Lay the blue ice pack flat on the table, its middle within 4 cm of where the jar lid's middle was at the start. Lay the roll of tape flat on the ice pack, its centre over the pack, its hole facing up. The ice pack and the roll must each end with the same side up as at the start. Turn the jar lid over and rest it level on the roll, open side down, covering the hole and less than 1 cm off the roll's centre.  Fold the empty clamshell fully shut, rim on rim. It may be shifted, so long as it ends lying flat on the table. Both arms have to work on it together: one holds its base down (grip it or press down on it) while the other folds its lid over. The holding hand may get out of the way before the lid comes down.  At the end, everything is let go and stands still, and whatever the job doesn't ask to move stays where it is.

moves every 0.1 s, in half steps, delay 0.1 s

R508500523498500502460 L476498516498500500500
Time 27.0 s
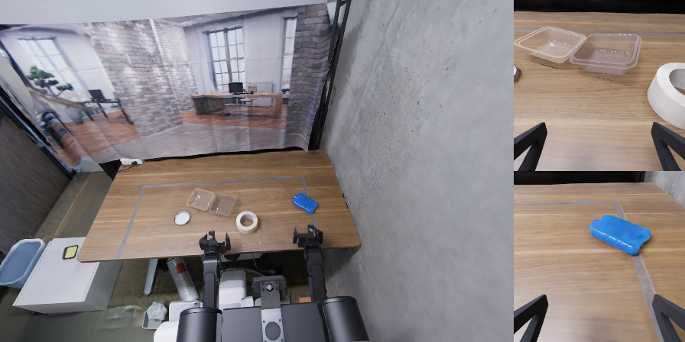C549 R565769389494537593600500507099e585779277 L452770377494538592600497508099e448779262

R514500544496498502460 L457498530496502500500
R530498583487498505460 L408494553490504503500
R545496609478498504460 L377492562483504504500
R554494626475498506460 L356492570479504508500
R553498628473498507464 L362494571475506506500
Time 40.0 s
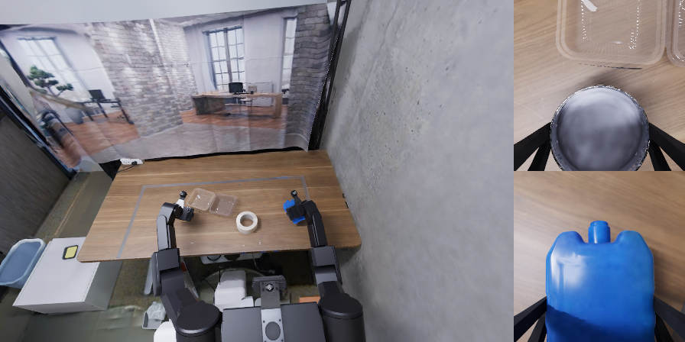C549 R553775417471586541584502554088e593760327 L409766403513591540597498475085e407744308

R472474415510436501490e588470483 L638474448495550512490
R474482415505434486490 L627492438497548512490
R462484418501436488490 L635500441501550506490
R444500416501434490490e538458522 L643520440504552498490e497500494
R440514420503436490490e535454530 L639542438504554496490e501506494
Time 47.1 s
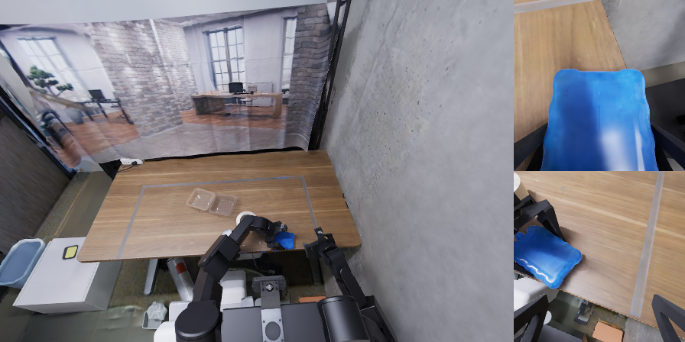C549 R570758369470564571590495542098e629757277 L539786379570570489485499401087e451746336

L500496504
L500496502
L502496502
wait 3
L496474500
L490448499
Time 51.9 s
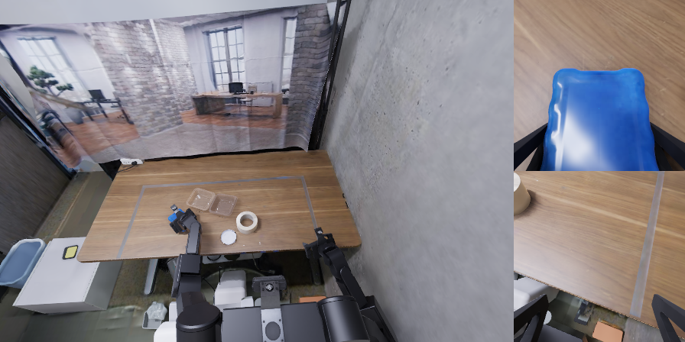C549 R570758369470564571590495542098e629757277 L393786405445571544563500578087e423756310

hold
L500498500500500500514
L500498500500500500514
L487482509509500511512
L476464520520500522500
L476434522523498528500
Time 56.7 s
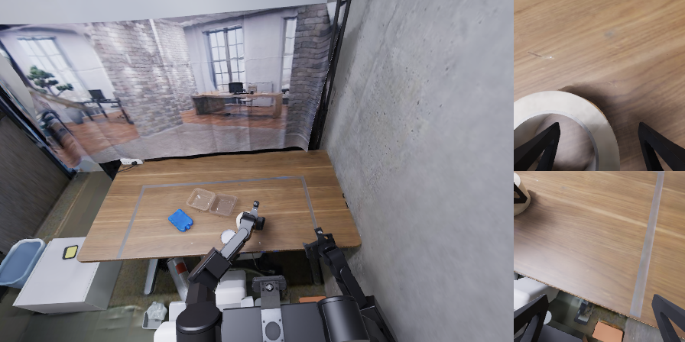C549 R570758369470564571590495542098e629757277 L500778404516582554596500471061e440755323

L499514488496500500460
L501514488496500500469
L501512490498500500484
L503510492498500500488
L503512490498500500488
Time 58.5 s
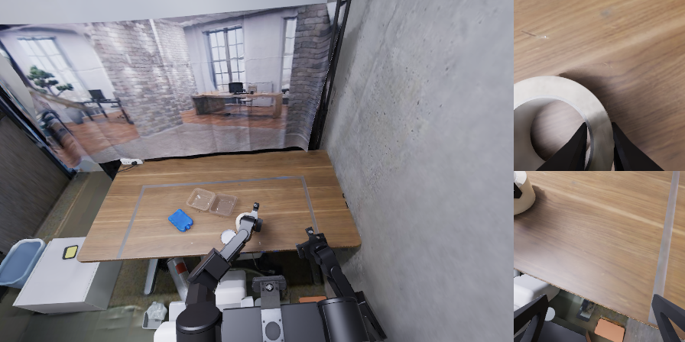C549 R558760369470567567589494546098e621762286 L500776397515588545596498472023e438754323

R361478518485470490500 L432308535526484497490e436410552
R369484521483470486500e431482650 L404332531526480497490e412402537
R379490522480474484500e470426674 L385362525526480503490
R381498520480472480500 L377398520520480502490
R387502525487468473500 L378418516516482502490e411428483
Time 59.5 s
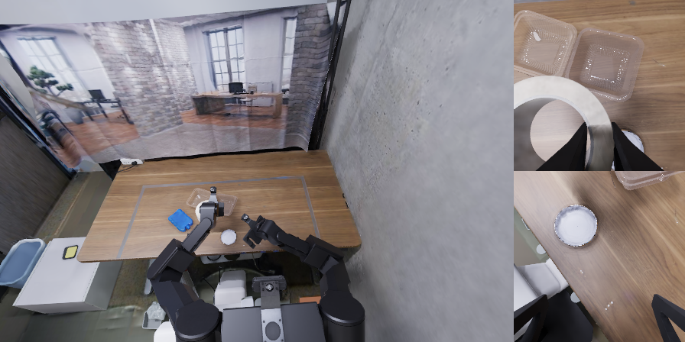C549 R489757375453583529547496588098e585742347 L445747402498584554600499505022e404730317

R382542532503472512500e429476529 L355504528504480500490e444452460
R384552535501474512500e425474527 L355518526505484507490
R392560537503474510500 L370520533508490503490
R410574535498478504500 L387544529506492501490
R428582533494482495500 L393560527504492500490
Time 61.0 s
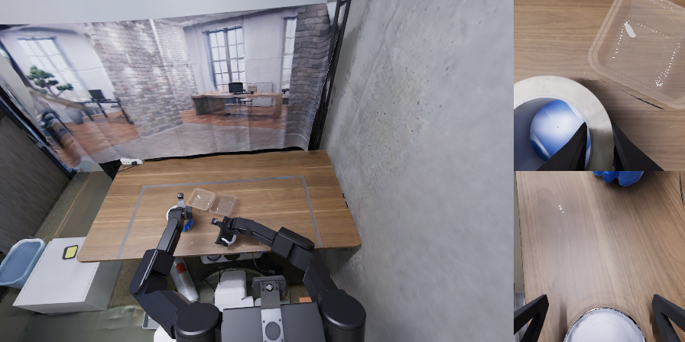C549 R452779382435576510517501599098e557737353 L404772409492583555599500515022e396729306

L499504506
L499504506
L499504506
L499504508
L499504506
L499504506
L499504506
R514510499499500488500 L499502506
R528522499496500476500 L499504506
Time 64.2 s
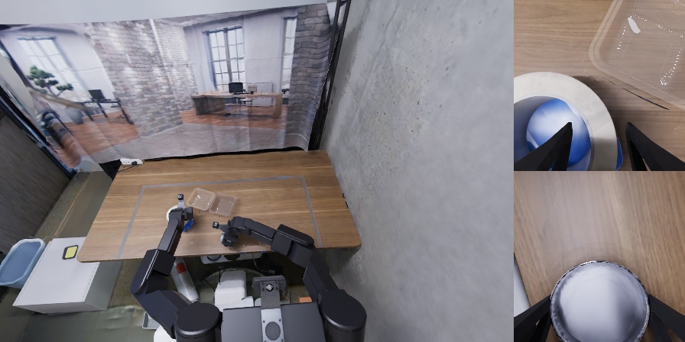C549 R462780378461592502518505598085e558735354 L404775408492585553599499516063e396729307

R502404518479524550490 L513378513506502501511
R511428515476528554490 L520334522514504503500
R512450503473528554490 L534310523517498490500
R510452499472528556490 L549318513515494475500
R510444505472530556490 L566344505514488457527
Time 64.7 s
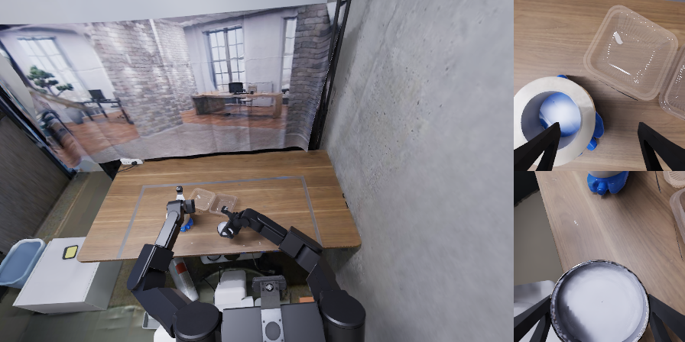C549 R461760381424565499530537588085e568743349 L411752407498587549597491521073e395724309

R515446508471530553490 L570358503515482447527
R519446508467528551490 L581390498516482441517
R521444508463526549490 L581408496516482441500e509508511
R523440510461524548490 L574430487514480441500e508516501
R521436508457522548490 L560450480509478447500
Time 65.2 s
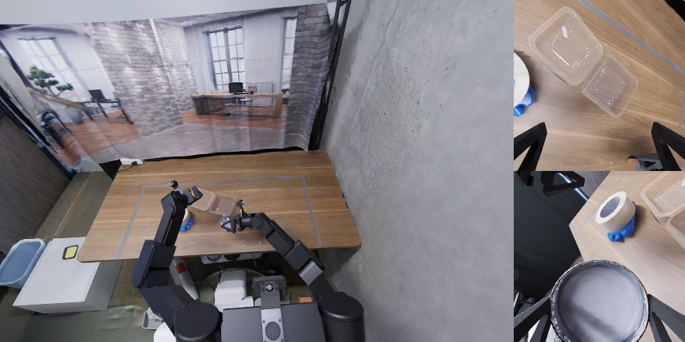C549 R465749383405531506527570566085e571756338 L426734405528579555576447538099e398726311

R514436503461518546490 L562464478508480442500
R510436499469516545490 L570476479508484439500
R510448501478514534490 L566486479506484438500
R510460503483512524490e492514479 L559490478506482438500e575596489
R506474503492506515490e504502498 L559498478508482439500
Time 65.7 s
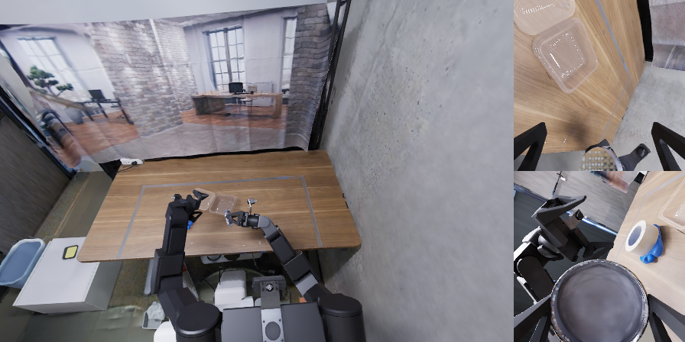C549 R469735385402499517505592538085e568765327 L442735399556555562525417551099e412746309

R504490498 L555508477508480439500
L556518480508482444500
L558520484507484452500
L551504493507490475500
Re517490514 L546490499507496493500
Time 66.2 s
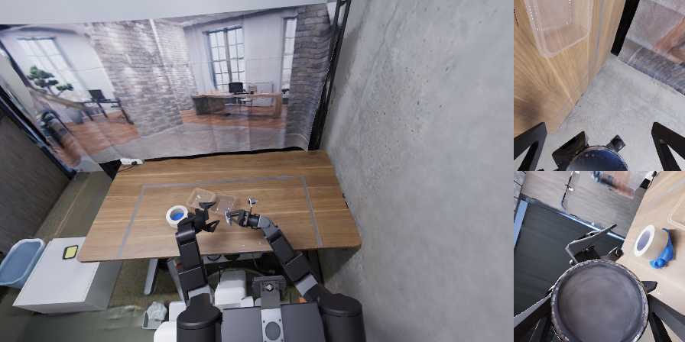C549 R468733384402496518503592538085e568765327 L457745395565529570481417552099e436766304

Re517490514 L520474502510498503500
R504504502 L504474502508498503500
R500492504 L498478502506498503500
R498492504 L498478502506498503500
R500494504 L496478502506498503500
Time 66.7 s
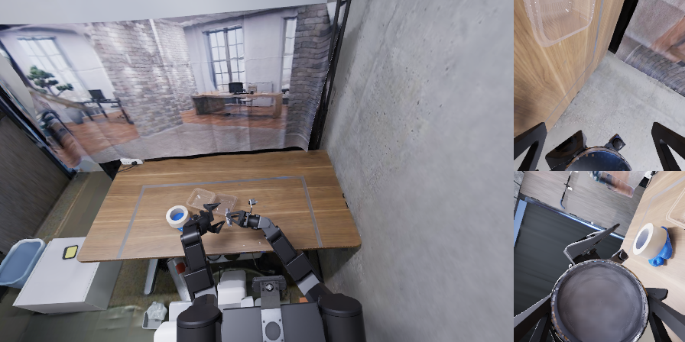C549 R469734384402496518503592538085e570765328 L459745395564529571481416551099e442769304

L498478502506500503500
L498480502506500501500
L496486502
L498488502
L498490502
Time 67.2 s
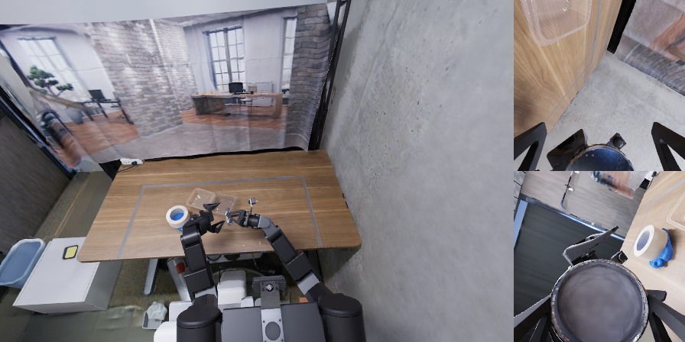C549 R469733384402496518503592538085e570765328 L459743395564528572481415550099e442769304

L498492504
L498492504
L498496502
hold
hold
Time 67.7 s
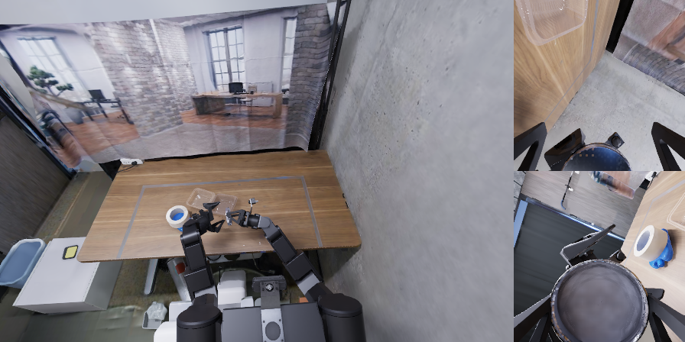C549 R469733384402496518503592538085e570764328 L459742395564528572481415549099e441768304

hold
L515492487503512494500
L533484475505524486500
L538476460506534480500
L537474449506538480500
L524484460503530486500
L519492468503522490500
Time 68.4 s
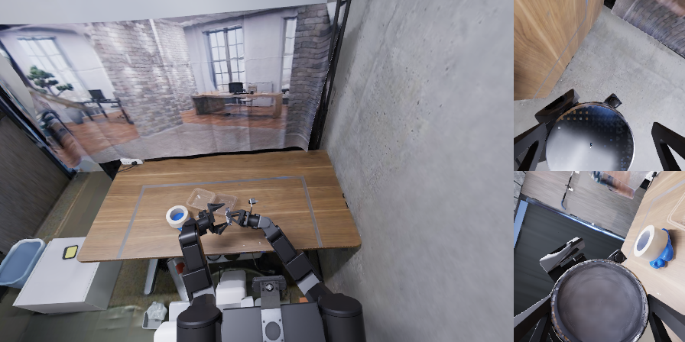C549 R469733384402496518503592539085e570764328 L469734386584510553481414548100e439768304

L510504481498510496469
R500504500 L503512492496504500469e480500484
R500510498 L498510496498500500480e481500486
R498510498 L496510496500502502485
R498510498 L498510496498500500485
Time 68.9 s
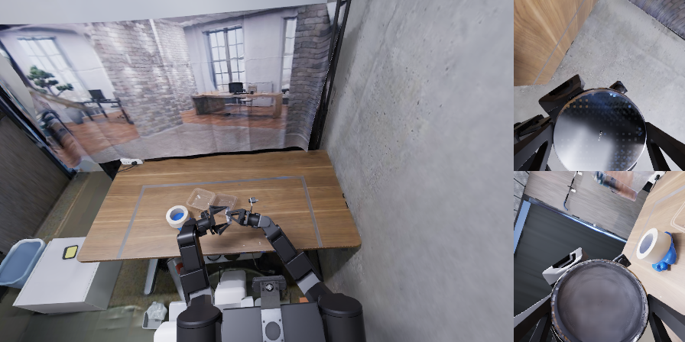C549 R469731385402494518502592540085e570764328 L470733385587508548481415549084e436767303

R500510498 L498510496498500500485
R500510498 L498510496
R500508500 L498508498
L498504500
hold
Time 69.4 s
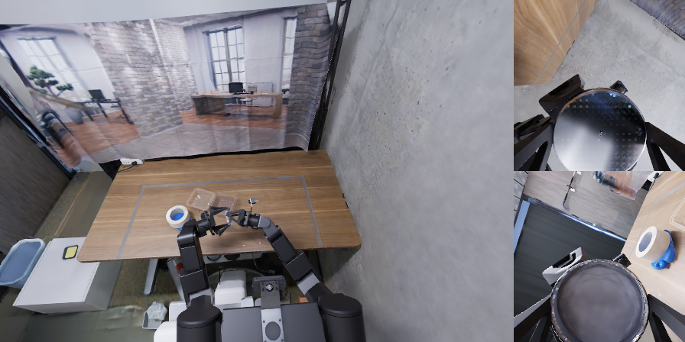C549 R469732384402495518502592539085e570764328 L470734384587508548481415549084e436768302

hold
hold
R500500502500500500516
R502500502500500500516
R506490523500514504513
R512474541503528512500
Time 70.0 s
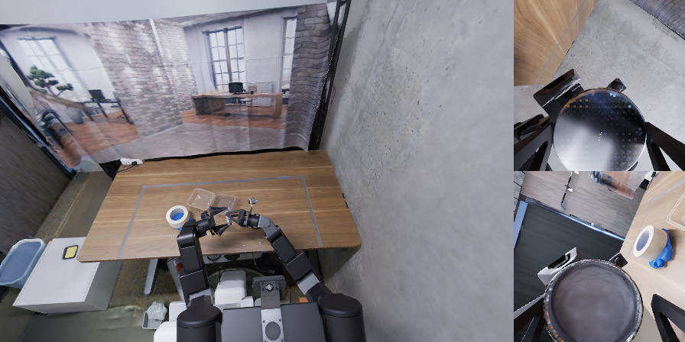C549 R469734385402496520504593538097e570765328 L470734384587508548481415549084e435767302

R539464554504536517500 L476500500500500504490
R562460563502538520500e509510487 L450498501499500506490e439476490
R598450540501512508500e556492506 L414496513497500532490e379434500
R624438510504482496500 L393502525492498558490
R657424516511480491500 L392488533497498568490
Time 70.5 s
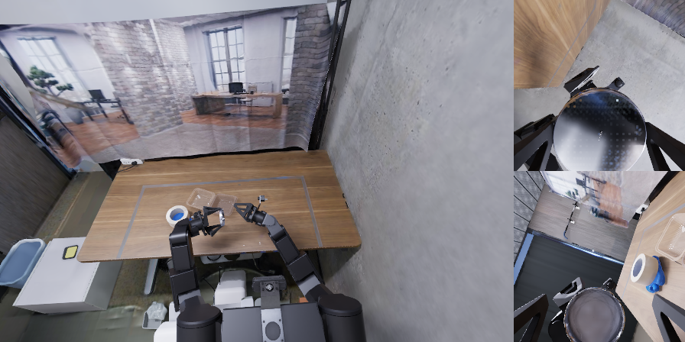C549 R484729395406491533503594533099e576764327 L456735384585526547498414552084e419757300

R655414514511480491500 L400488532499498570490
R631422501511482495500 L411510525495500568490
R617434500509488495500e572466505 L411516525495498568490
R591450499506494497500e548480499 L411522523495500566490
R569452497508498503500 L413524521495504566490e449390505
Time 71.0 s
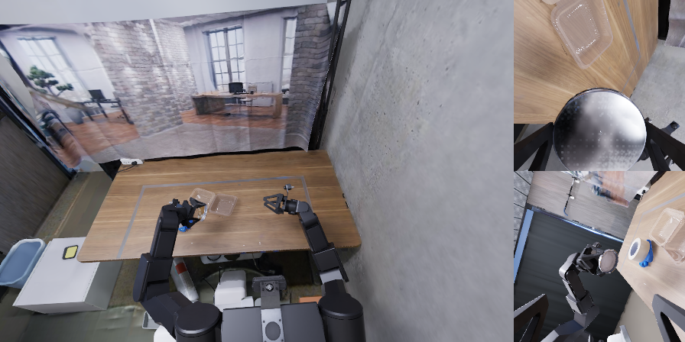C549 R513719397402498519505594535099e597756330 L435736390558567547543426552084e395732302

R535464495508500503500 L412536517491506565490e459396508
R514474497508502501500 L408540515489506567490
R503478494508500501500 L412550513487506565490
R501478494506498503500 L421558508486508563490
R501478494506498503500 L427560507486504557490
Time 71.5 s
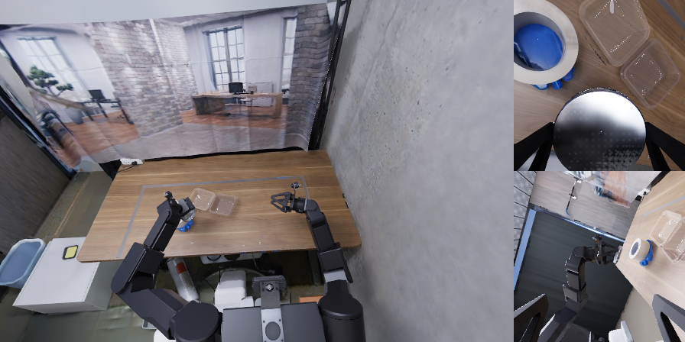C549 R519716397402497518504593535099e601755329 L412749393508592538582473550084e388712304

R502478496506500501500 L433556505489502551490
R502482496 L447542509494502536490
R502488496 L459532510498502522490
R502496500 L475512510501500510490e501490508
L489506505e501490506
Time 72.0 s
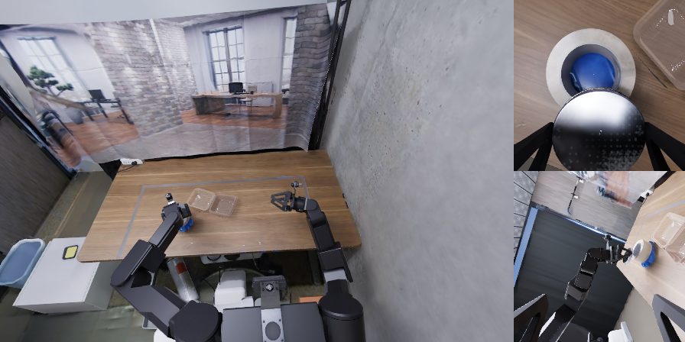C549 R519713396402497518503593538099e601755330 L401760394483593533587499549084e389709307

L497494506
L493484511
L493484509
L493486509
L495490506
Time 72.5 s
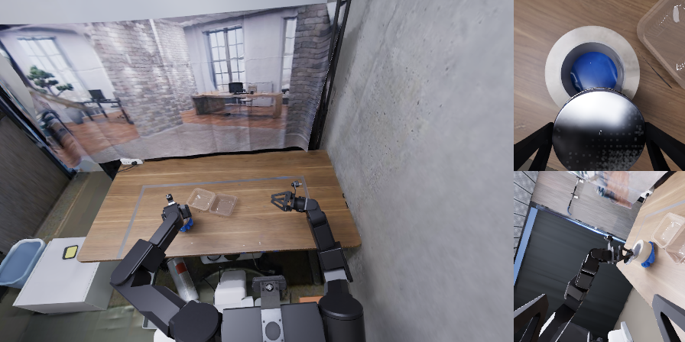C549 R519713396402497518504593538099e601754330 L401759394483593532587499549084e389708308

L498496504
hold
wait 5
L484502522
L467506545
L457526552
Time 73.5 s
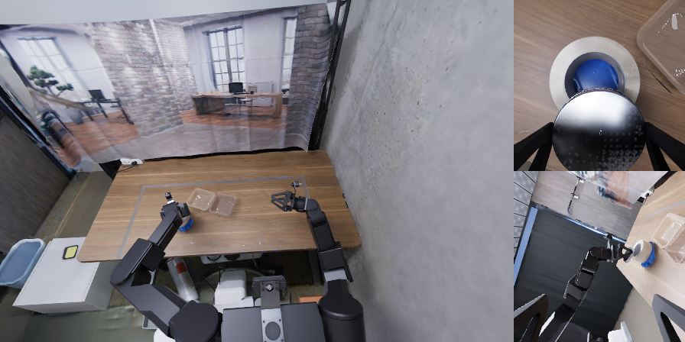C549 R519713396402497518504593538099e601754330 L397759398482592533588500548084e390708309

L465546549
L479554524496496498490
L491548507496494496490
L502530496
L509528493
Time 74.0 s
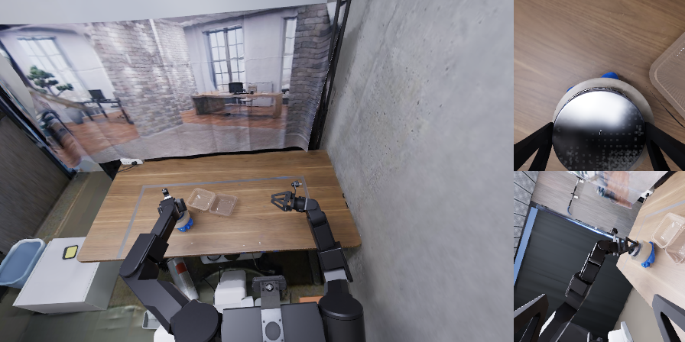C549 R519713396402497518504593538099e601754330 L391764405480592534586500550084e393709315

L513522493
L513520495
L513520495
L513520495
L509516495
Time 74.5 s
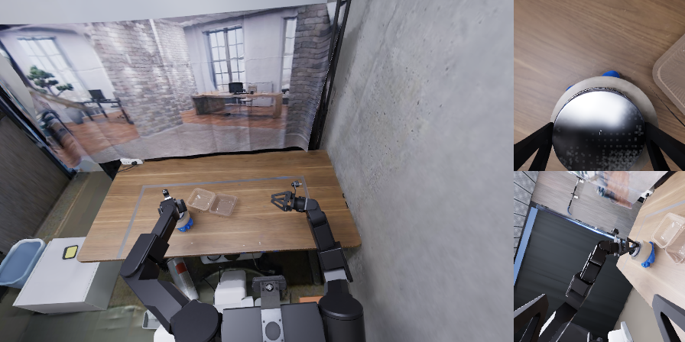C549 R519713396402497518504593538099e601754330 L391766405481592533586500550084e393710315

L504506496
L502504498
hold
L502504498
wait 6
L502502498500502500517
L502500500500502500517
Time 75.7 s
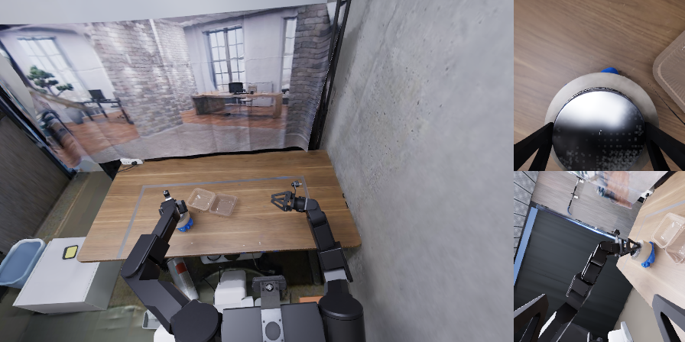C549 R519713396402497518504593538099e601754330 L392767405482593533586499550085e394711315

L490490515511500507515
L478472538525500515500
L471458553538500522500
L465444565548500527500
L506418545529504515500
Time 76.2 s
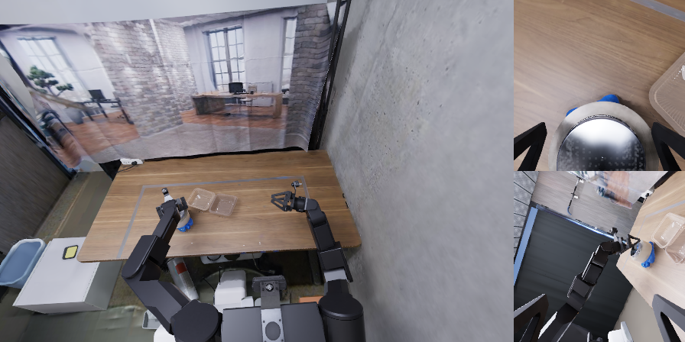C549 R519713396402497518504593538099e601754330 L386762414468578554586500550099e394711315

L546400521508506503500
L596400530504526500500
L625410541502542500500
L636462528494546501460e519498528
L638488526492546501460e529510535
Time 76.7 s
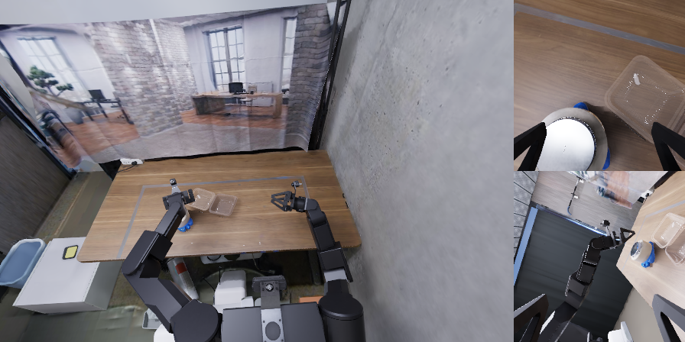C549 R519713396402497518504593538099e601754330 L406750418479581556595503531087e396709318

L640502524494546495460
L631514519494544497474
L621524516494544499491
L623536516494546499500
L599544516494538499500
